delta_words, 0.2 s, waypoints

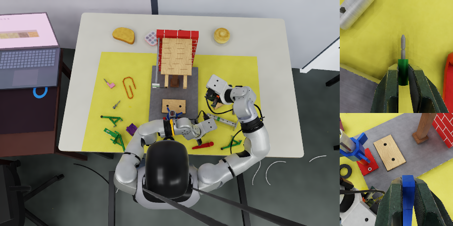R 153 803 319, -57 76 31, 48 0 88, 10. L 162 1006 220, 45 87 19, 37 1 -93, 10. Camera 1024, 1 96 30, 100 -1 0

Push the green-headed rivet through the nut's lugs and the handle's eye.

R right 0 tipaway 0 close 10 L right 10 up 29 near 6 tipnear 2 ccw 4 tipright 8 close 10
